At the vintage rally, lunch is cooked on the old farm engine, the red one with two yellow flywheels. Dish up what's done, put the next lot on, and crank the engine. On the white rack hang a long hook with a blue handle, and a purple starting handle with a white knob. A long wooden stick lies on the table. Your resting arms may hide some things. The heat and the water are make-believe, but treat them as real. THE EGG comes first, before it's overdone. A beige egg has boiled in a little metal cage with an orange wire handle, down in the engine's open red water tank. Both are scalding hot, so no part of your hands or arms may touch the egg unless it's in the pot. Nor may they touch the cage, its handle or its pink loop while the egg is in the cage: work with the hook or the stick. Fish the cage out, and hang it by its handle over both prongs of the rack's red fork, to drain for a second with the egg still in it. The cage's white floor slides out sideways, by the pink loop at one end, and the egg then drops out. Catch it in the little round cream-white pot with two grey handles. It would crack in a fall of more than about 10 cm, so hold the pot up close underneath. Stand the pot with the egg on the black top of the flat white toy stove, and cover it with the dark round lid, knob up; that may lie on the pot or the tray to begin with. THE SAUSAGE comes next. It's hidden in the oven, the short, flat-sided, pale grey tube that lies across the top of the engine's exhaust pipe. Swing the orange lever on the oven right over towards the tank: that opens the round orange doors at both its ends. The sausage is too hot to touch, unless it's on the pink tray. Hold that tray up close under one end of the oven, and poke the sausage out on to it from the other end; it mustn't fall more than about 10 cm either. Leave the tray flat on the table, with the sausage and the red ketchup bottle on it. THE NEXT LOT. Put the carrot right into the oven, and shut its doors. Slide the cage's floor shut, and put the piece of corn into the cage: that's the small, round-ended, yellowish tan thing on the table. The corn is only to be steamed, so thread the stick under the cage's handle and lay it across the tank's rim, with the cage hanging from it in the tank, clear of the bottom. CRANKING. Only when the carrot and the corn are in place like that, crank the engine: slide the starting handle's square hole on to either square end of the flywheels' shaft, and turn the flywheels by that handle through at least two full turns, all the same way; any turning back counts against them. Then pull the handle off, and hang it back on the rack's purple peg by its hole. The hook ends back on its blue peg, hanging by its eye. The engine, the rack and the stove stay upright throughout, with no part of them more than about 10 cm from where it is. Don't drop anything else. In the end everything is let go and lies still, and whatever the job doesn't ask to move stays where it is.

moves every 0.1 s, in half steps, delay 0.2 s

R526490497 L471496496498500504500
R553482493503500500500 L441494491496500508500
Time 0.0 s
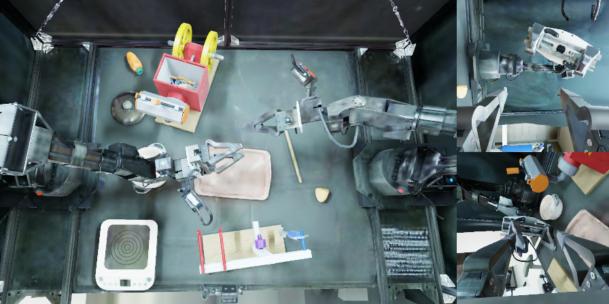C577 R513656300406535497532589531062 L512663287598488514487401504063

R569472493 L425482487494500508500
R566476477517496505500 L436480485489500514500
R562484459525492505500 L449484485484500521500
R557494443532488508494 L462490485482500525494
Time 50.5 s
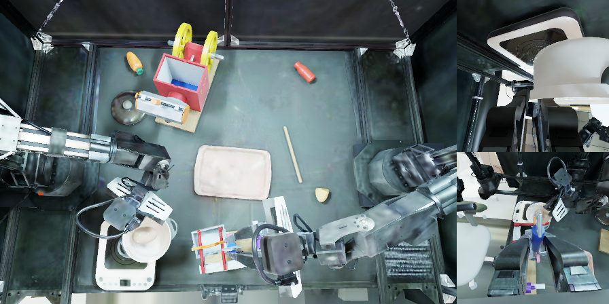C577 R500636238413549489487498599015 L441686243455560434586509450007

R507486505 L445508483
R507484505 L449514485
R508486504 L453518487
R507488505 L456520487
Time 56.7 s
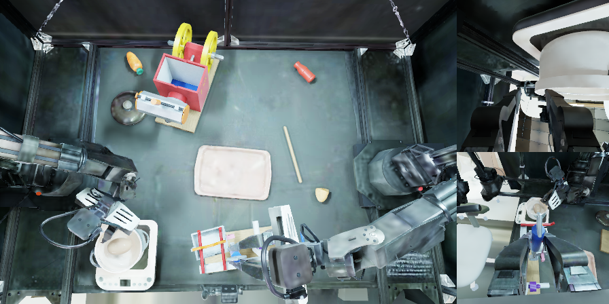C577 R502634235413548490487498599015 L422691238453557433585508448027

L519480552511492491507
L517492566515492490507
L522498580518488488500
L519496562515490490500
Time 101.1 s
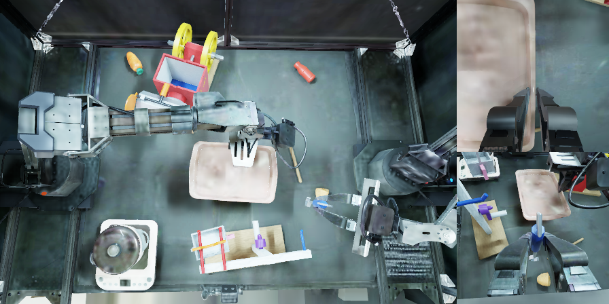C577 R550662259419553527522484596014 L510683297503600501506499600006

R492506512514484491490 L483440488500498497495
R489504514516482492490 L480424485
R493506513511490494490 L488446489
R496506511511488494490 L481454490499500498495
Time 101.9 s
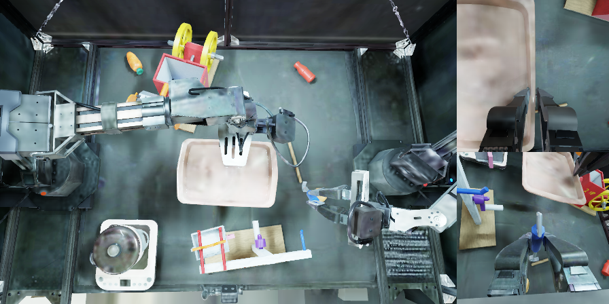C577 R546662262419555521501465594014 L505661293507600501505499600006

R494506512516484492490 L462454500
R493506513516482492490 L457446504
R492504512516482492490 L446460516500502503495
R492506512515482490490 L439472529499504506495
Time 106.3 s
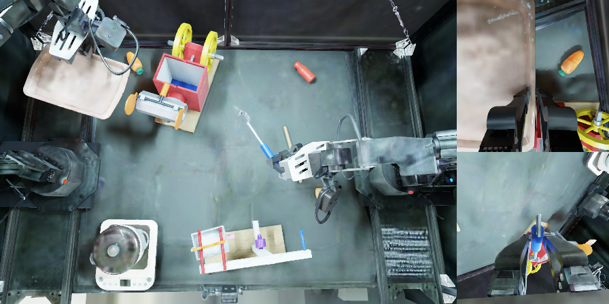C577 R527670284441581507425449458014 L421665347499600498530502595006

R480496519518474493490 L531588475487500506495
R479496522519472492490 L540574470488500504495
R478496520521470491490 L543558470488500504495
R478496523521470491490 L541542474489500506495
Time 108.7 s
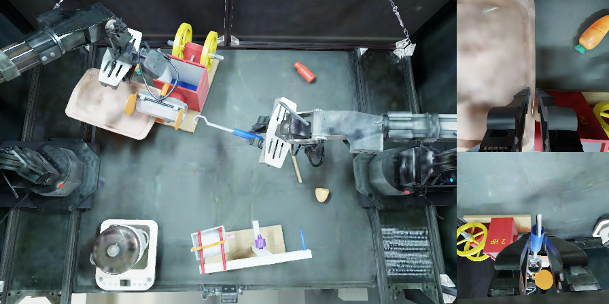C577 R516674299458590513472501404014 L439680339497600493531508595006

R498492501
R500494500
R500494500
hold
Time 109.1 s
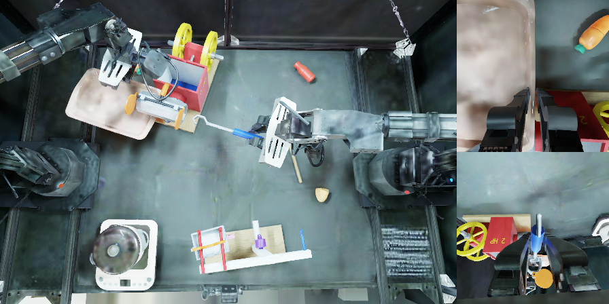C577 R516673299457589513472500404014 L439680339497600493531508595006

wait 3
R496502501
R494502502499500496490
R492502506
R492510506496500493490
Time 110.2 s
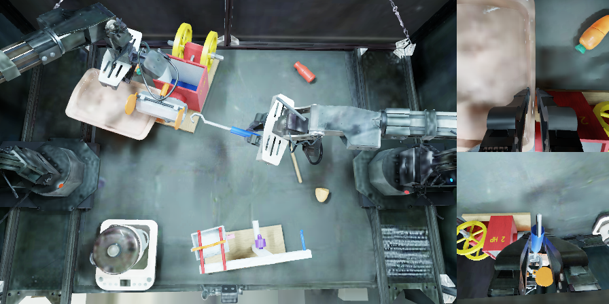C577 R515672300458590512472499404014 L439681339497600493531508595006

R475510507
R476510509
R475508510
R476506512
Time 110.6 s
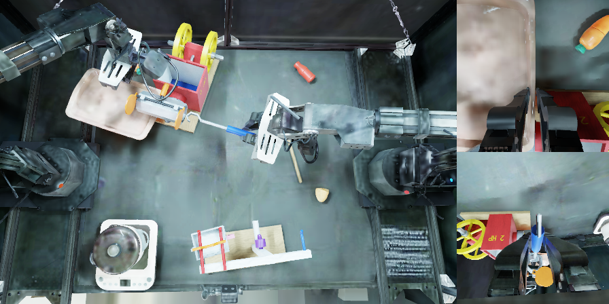C577 R511672301458590512472500404014 L439681339497600493531508595006

R475508510
R473506511
R469508512
R465506513
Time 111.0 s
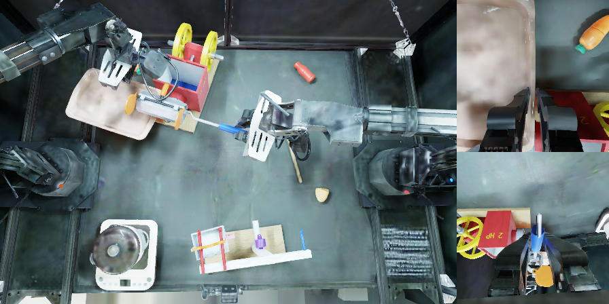C577 R507672302458590512472500404014 L439681339497600493531508595006

R463508515
R463506515
R461506516
R461504516
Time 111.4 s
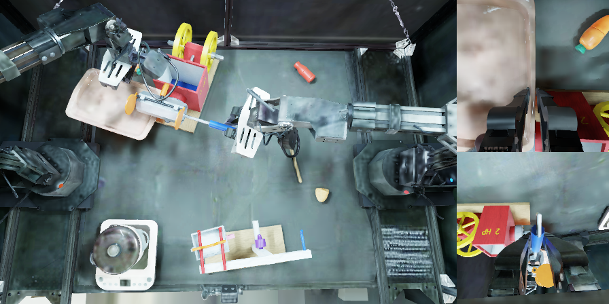C577 R501672304458590512472500404014 L439681339497600493531508595006

R460504514
R461504516
R461504516
R461504516
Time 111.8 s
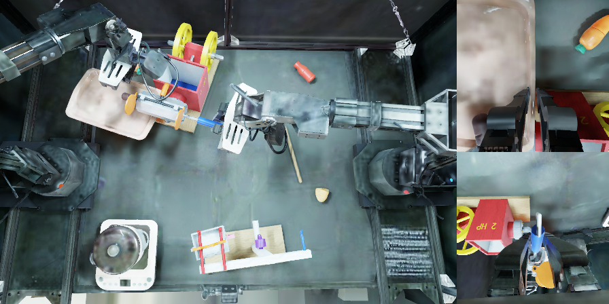C577 R494672306458590512472500404014 L439681339497600493531508595006

R465502513
R469502512
R475500510
R486502509
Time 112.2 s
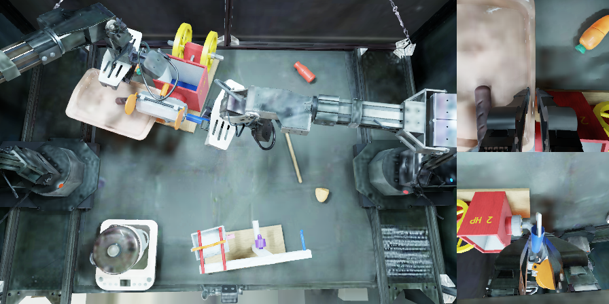C577 R487673308459590512472500404014 L439681339497600493531508595006

R489500506
R488502507
R484502508
R484502508
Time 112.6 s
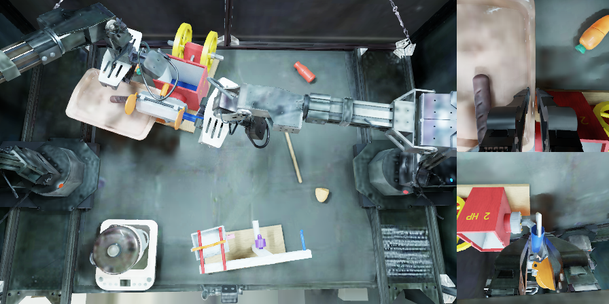C577 R484673309459590512472500404014 L439681339497600493531508595006

R485502507
R492500506
R497500503
hold
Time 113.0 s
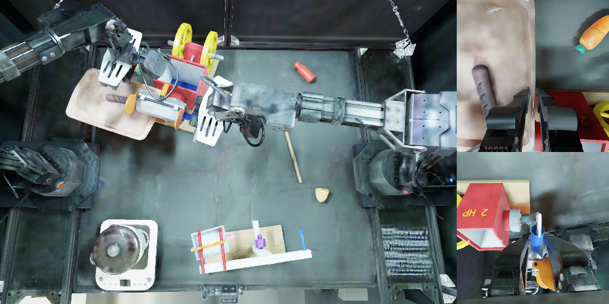C577 R481673310459590512472500404014 L439681339497600493531508595006

hold
R528500493
R557502482
R552494481
R558488479
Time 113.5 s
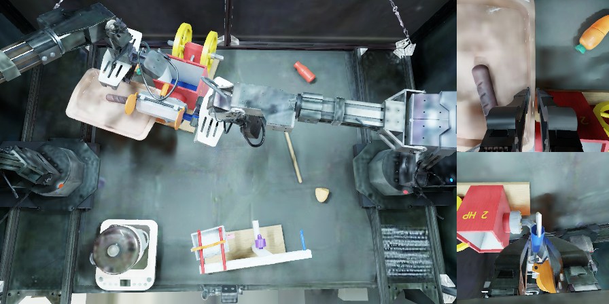C577 R483674310460591512472500404014 L439681339497600493531508595006

R568494473
R555494476
R558496473
R571498473
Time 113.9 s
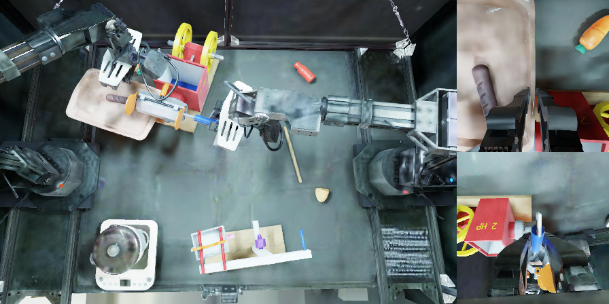C577 R494673307459591512472500404014 L439681339497600493531508595006

R557498475
R552498475
R552504475
R554504477
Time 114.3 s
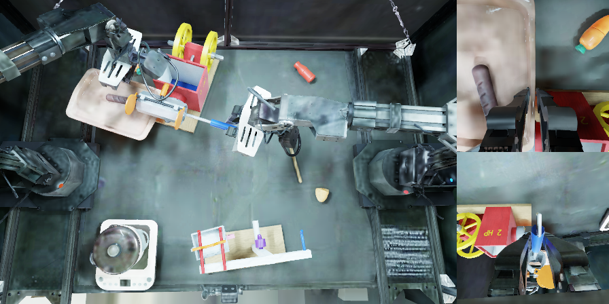C577 R503673304459590512472500404014 L439681339497600493531508595006

R539504481
R533504483
R530506483
R527506486
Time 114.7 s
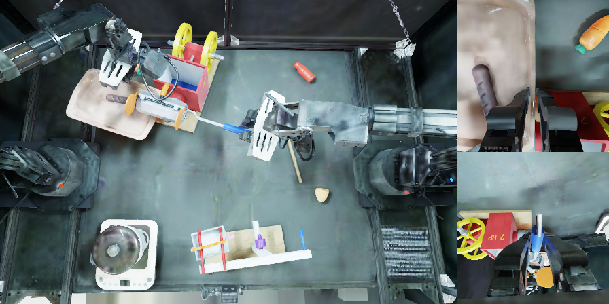C577 R511672302458590512472500404014 L439681339497600493531508595006

R524506488
R522508489
R521508488
R521506488
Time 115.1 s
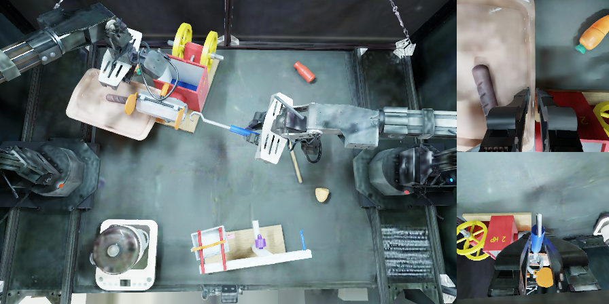C577 R514672301458590512472500404014 L439681339497600493531508595006

R520506486
R515508490
R508508491
R508508494
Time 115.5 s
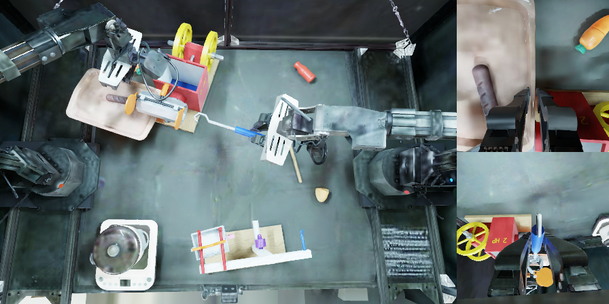C577 R517672300458590512472500404014 L439681339497600493531508595006

R505508493
R506508495
R505508493
R503506495
R502504496
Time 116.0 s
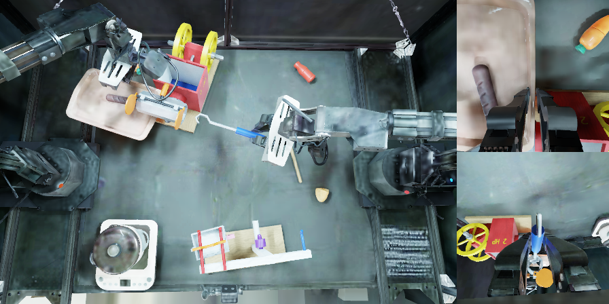C577 R518673299459590512472500404014 L439681339497600493531508595006

hold
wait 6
R523498481498502501490 L496500501
R548496464 L494498502
R557492453497502503490 L490500503
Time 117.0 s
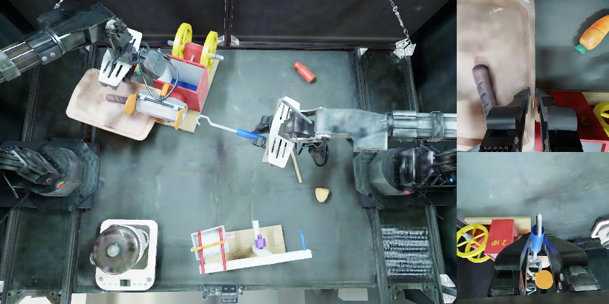C577 R519673298459590512471500404014 L439681339497600493531508595006

R553494451489510506490 L482500507
R547496454482522507490 L474500509502498499495
R534498462481526508490 L462498513504498499495
R522498467482524507490 L457496514507498496495
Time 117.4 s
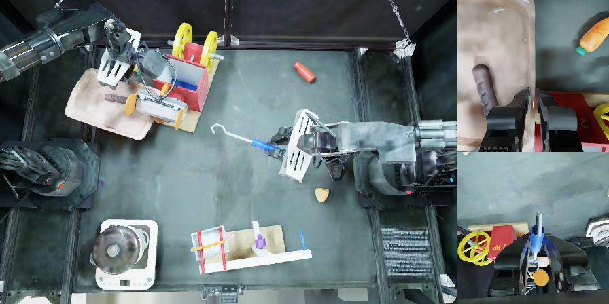C577 R528672291457590510466494406014 L437681340496600492531509595006

R516500472481524508490 L447488517506498498495
R514502473479526509490 L442480521505498496495
R513502471478528511490 L442458524
R510500471475528510490 L446442523504498499495
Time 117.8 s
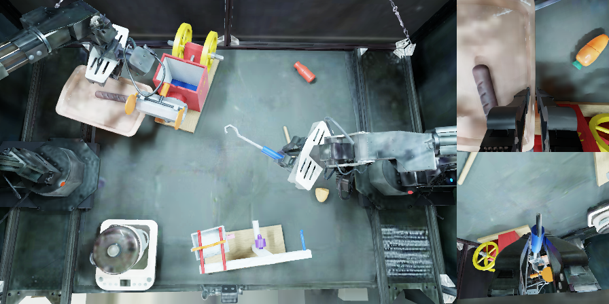C577 R532671285454588507451481415014 L430681343498600495530506595006

R508504478484518505490 L465450518
R505504481484518505490 L480440516
R505502478479522506490 L486424514
R506504479481520505490 L487428513
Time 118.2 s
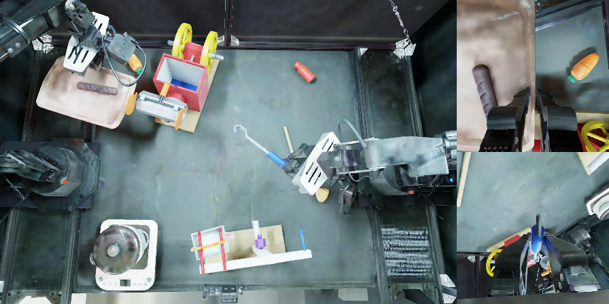C577 R534670280450586504440468427014 L421674345498600495529506596006

R506504479481520505490 L492424509
R507504477479522506490 L496418508
R505504481484518505490 L498420507
R505504481481520505490 L503418503
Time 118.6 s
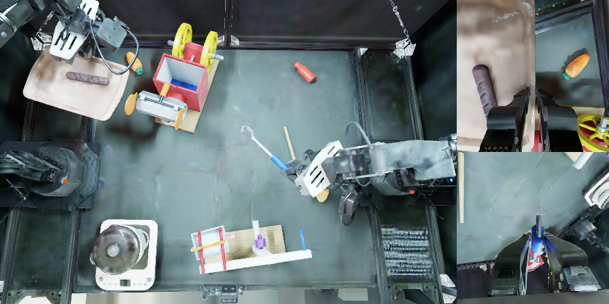C577 R536670277446584501432458440014 L420663347498600495529506596006

R508504481478524508490 L504412499503498497495
R506502482482518507490 L506426498
R506504479479520506490 L517436489
R508504478475526507490 L532438479502498499495
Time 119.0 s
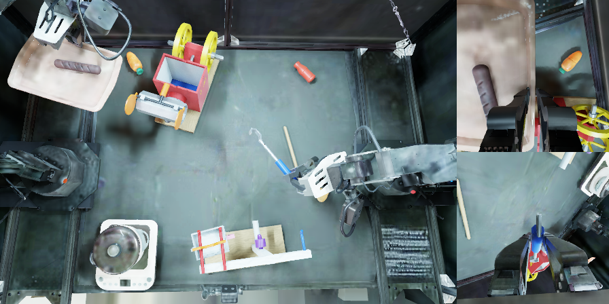C577 R537670274442582498427448455014 L420650347498600495528505596006

R508502475474526509490 L552450463502498499495
R508502475474524509490 L563466454502498499495
R505502483481518505490 L552482463
R504502486481518505490 L554488461500498497495
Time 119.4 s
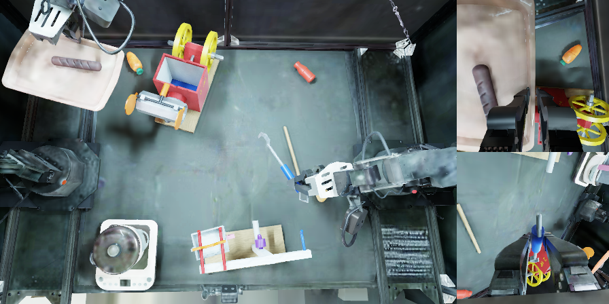C577 R539669270438578496425439476014 L425642343498600495525505597006

R505502483479520506490 L557488456502496496495
R503502485481518505490 L556488457503496497495
R505502483481516505490 L560488454
R506500485479520506490 L563488454502496496495
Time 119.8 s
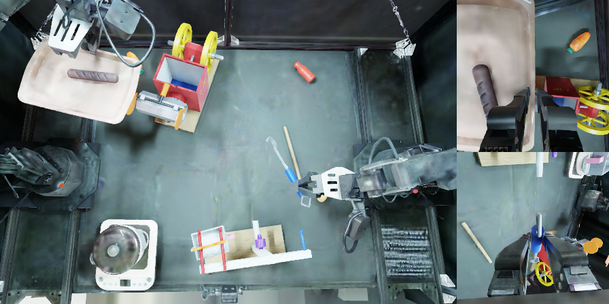C577 R541669267434575494426433494014 L434641335497600495522505597006

R506502485481518505490 L557490459
R506502485479516506490 L560492456500498497495
R506500485477518506490 L563492454502496499495
R504500486478516505490 L560492456
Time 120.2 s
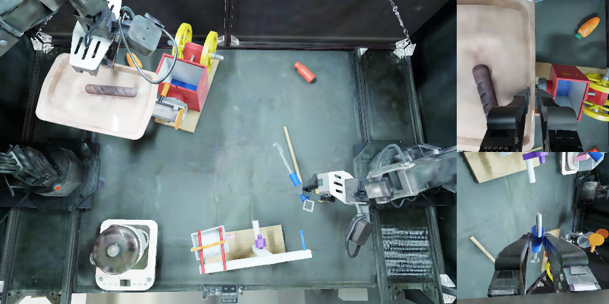C577 R542668265430571493429431512014 L444640327498600496520504598006

R506500485480516504490 L561492455502498499495
R504500486478518505490 L563492454500496497495
R503500485481514505490 L559492455
R504500486478514505490 L559492455500498497495
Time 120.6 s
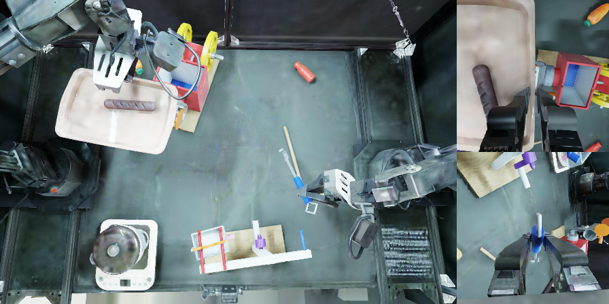C577 R544667263426567492434431530014 L454640319498600496517504599006

R506500485475518505490 L563492454500494497495
R504502486480516504490 L558494458
R503500485480514504490 L560498456500498497495
R504500486477516503490 L566500457502496499495
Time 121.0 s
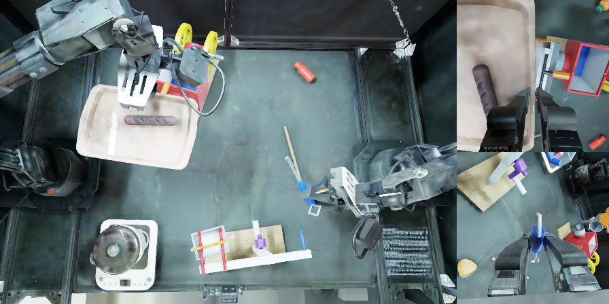C577 R545666261423563490441435547014 L464640311498600496514504599006

R503500487480514504490 L561498461
R503504487481514502490 L564502461500496497495
R503502487478516502490 L567504461502494496495
R503502487481512502490 L559506465502496496495
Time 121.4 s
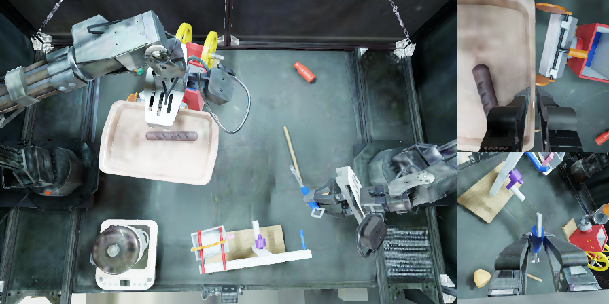C577 R546665259420559490449441562014 L474641304497600496511504599006

R504502489478512502490 L563506464501498494495
R502504490477516501490 L569508464501496494495
R501502489478514502490 L562506468501494494495
R500502487478516502490 L563512467
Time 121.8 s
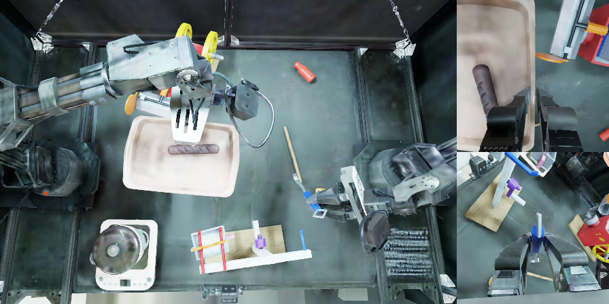C577 R547664257418556489457451575014 L485644298498600497508504600006

R500504487476518502490 L567522468500496497495
R500504490483512501490 L554516477
R500504490483512501490 L545526486
R497502490478516502490 L543540496
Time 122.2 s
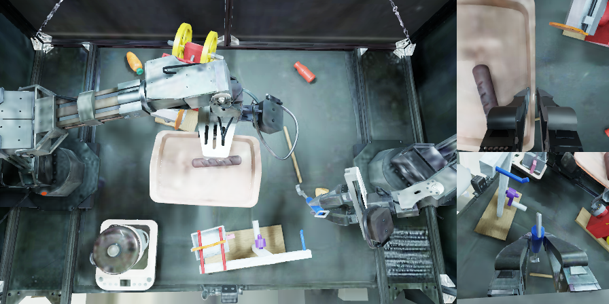C577 R548663256415552489466464587014 L495649292497600497505504600006

R498502488481514502490 L538538500501498494495
R498504488481512502490 L534544503501500494495
R496504488478514502490 L533554506
R496506488483512501490 L528552509
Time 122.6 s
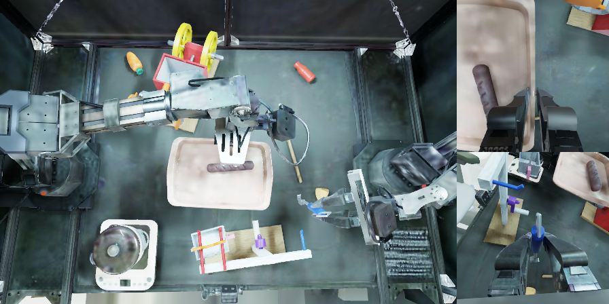C577 R548662254413548489476477594014 L502657292498600497504503600006

R496504485481512502490 L522558511
R496502485478512502490 L517564512
R497502487481510502490 L515558516
R495504494493506501490 L511560517
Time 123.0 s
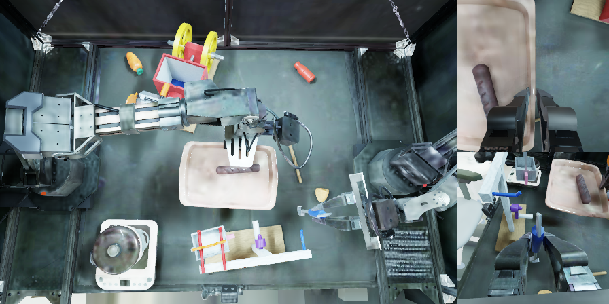C577 R548661252411545489485493599014 L507668292499600497504504600006

R495508497 L506566521
R496506498 L504560517500502497495
R496508498 L502560519
R496508498 L501564520
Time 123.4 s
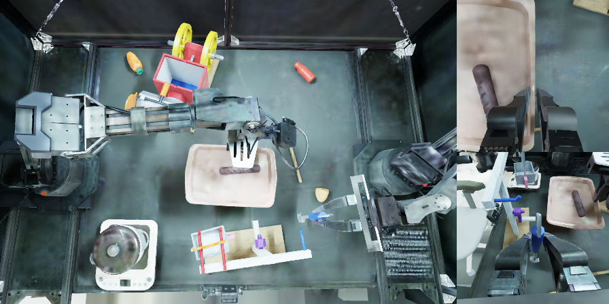C577 R548661251410543489488500599014 L508681294499600496505504600006

R496508498 L501560520500502497495
R496506498 L502558519
L501556517502502499495
L500554516
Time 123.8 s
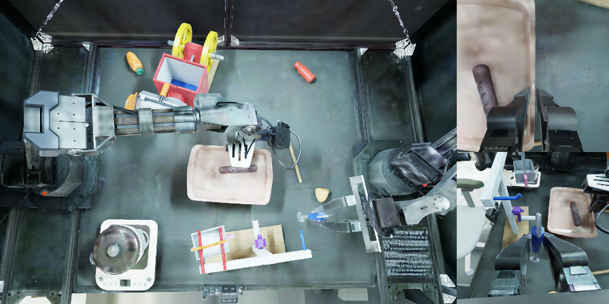C577 R548662251411544490488498599014 L508693297499600496506504600006

R499496498 L502532512
R499496498 L502524512502502496495
R499496498 L500522510
L500522510
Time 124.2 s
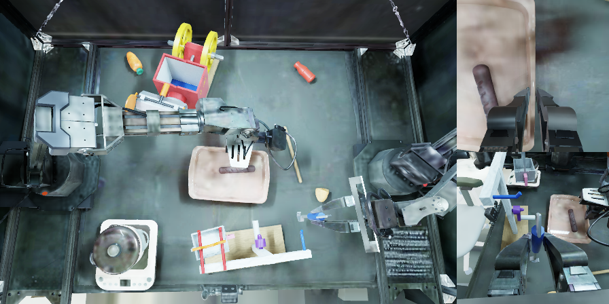C577 R548662251411544490488497599014 L508702298499600496507504600006

L500518510
L500508510
L501504507
L501504507
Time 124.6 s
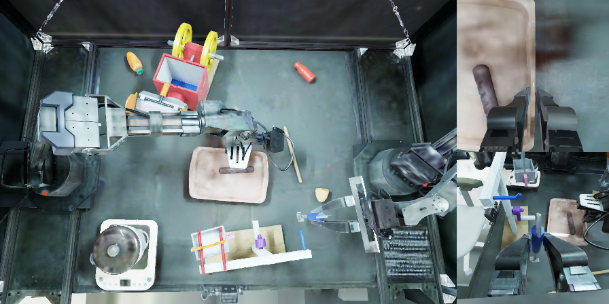C577 R548662251411544491488498599014 L508707298499600496507504600006

L501508507
L501506507
L501504507
L499502506
